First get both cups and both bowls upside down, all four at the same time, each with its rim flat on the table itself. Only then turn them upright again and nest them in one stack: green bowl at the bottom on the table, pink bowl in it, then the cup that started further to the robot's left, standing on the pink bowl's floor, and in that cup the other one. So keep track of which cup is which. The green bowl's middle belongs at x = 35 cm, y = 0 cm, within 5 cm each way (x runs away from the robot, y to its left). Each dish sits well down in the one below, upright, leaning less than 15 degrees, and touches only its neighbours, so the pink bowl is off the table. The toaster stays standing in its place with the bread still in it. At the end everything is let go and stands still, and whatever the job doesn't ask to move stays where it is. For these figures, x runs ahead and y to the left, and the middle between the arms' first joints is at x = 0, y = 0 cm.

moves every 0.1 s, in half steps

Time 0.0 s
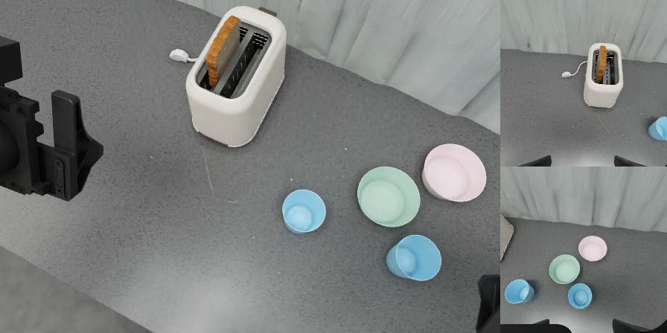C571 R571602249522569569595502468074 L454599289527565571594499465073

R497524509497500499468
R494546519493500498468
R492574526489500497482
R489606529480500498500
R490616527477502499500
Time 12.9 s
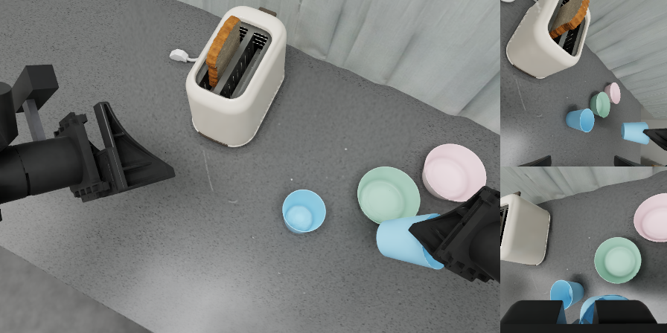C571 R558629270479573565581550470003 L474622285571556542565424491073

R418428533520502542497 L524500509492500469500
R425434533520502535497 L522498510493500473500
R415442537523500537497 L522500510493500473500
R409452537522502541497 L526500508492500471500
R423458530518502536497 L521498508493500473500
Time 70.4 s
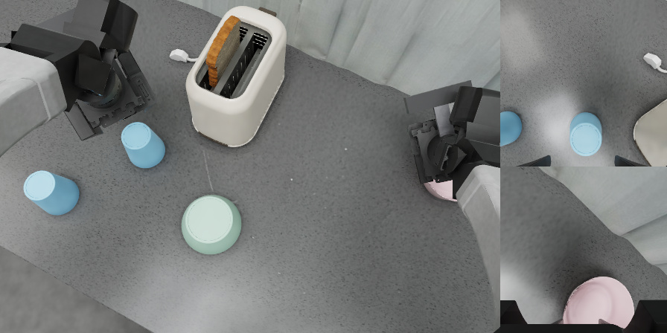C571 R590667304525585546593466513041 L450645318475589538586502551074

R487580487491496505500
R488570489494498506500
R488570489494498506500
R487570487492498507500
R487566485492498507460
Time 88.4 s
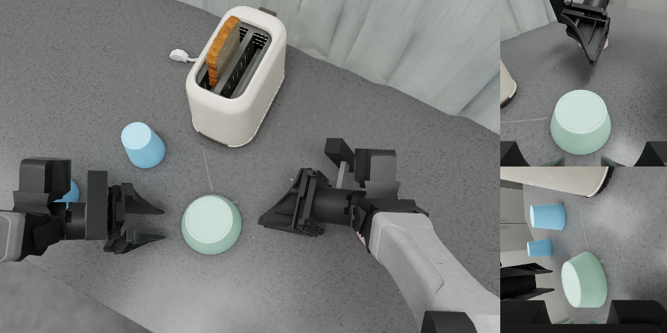C571 R508664278417550524550587493018 L466668278590542510511498401042

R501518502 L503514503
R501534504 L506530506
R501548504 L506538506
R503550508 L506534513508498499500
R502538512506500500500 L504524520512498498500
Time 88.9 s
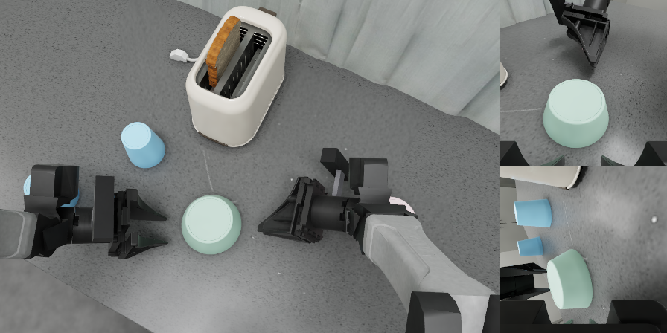C571 R508672276417551522550586489018 L465675277590543508511494401042

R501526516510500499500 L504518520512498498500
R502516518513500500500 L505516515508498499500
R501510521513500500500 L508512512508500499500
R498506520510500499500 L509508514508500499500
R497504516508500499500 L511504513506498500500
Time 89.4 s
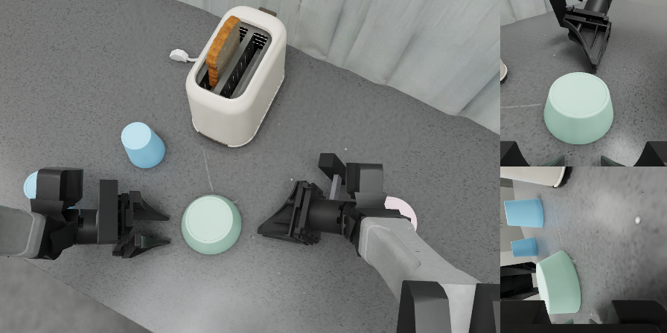C571 R508677276417550522550586490018 L466679277590542509512496401042

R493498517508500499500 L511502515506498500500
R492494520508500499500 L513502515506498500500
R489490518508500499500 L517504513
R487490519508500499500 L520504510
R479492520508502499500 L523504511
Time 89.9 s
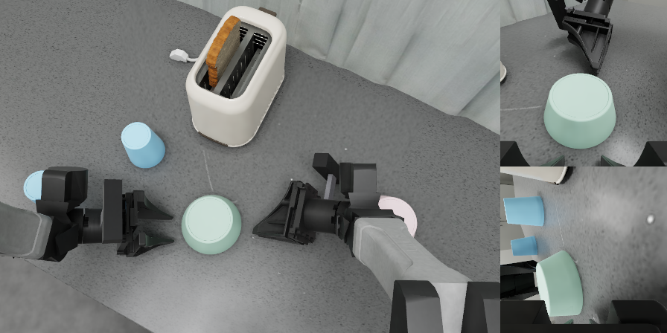C571 R506677277416550522549587492018 L468680278591541509511497401042

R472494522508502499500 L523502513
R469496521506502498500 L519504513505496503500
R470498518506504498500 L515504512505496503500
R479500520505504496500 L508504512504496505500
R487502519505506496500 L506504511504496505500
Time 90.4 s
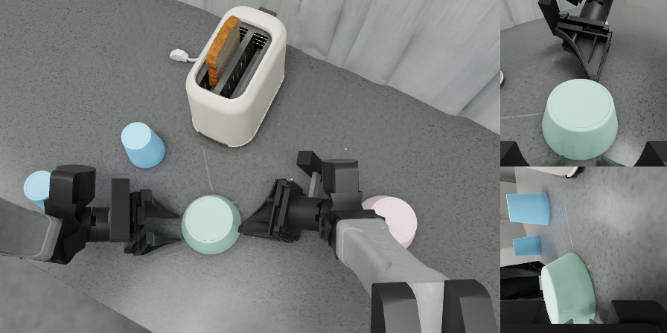C571 R499677277416549521549587493018 L470680279591540508511497401042

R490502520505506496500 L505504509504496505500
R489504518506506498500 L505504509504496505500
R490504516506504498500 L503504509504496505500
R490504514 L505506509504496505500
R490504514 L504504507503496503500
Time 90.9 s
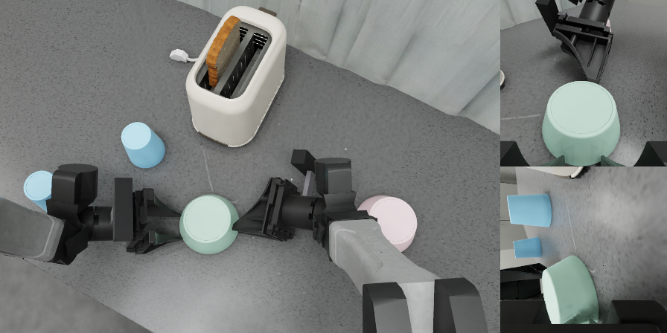C571 R497677278416549522549587493018 L471680280591541510511498401042

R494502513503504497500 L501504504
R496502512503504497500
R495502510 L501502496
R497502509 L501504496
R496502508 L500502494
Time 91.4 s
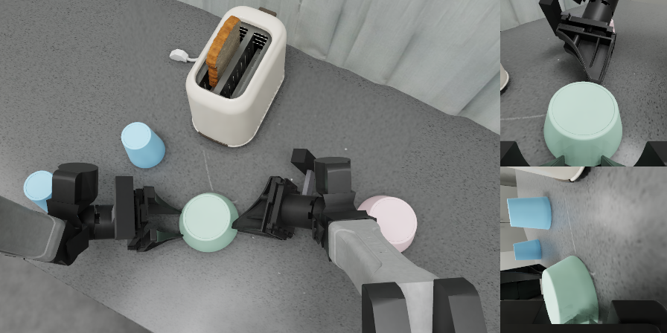C571 R497677279416549523549587492018 L471680281590541511513499401042

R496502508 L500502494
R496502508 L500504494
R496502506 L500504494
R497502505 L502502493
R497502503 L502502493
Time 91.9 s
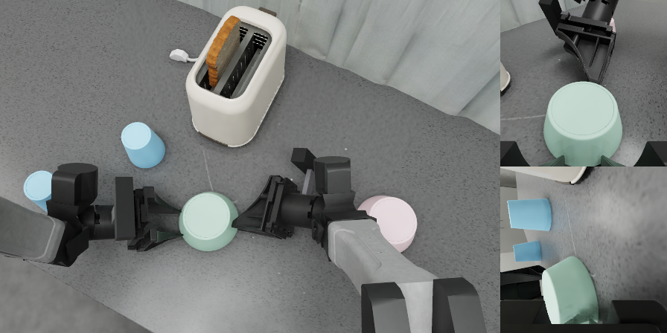C571 R497677280416549524549587492018 L471680281590541512513500401042

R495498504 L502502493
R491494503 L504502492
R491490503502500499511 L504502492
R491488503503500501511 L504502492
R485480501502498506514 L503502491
